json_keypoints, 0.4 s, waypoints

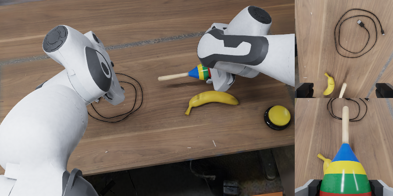R 543 -218 146, 1 33 -94, 100 -4 0, 58. L 517 77 239, 8 -40 -91, 98 21 0, 78. Camera 27 65 1136, 41 -7 -91, -17 -99 0
{"right": {"points": [542.0, -258.1, 259.4, 504.5, -216.5, 146.4, 582.4, -219.7, 146.2]}, "left": {"points": [506.4, 124.8, 348.1, 564.5, 86.8, 238.7, 468.6, 66.4, 238.8]}}

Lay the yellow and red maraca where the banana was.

{"right": {"points": [558.1, -323.3, 251.1, 521.4, -282.0, 138.7, 593.2, -282.6, 138.0]}, "left": {"points": [499.8, 133.7, 350.0, 559.2, 96.6, 241.0, 464.1, 72.8, 241.3]}}
